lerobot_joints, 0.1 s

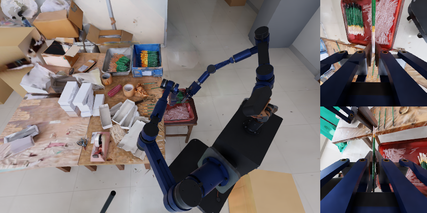R joints -22 14 -110 140 26 -36, 424 -190 87, 20 68 -70, 72 -59 -37, 5. L joints -12 95 -45 84 -62 -118, 484 -103 86, 29 -24 -93, -71 59 -38, 6. Camera 23 523 1077, 41 -44 -80, -74 -67 -1
{"right_j1.pos": -21.8, "right_j2.pos": 14.5, "right_j3.pos": -109.6, "right_j4.pos": 140.3, "right_j5.pos": 26.4, "right_j6.pos": -36.2, "right_grip.pos": 7, "left_j1.pos": -11.8, "left_j2.pos": 95.0, "left_j3.pos": -45.1, "left_j4.pos": 84.1, "left_j5.pos": -61.7, "left_j6.pos": -118.3, "left_grip.pos": 8}

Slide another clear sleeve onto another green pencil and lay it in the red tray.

{"right_j1.pos": -21.8, "right_j2.pos": 14.5, "right_j3.pos": -109.6, "right_j4.pos": 140.3, "right_j5.pos": 26.4, "right_j6.pos": -36.2, "right_grip.pos": 2, "left_j1.pos": -11.9, "left_j2.pos": 95.8, "left_j3.pos": -44.1, "left_j4.pos": 83.7, "left_j5.pos": -62.1, "left_j6.pos": -118.1, "left_grip.pos": 4}
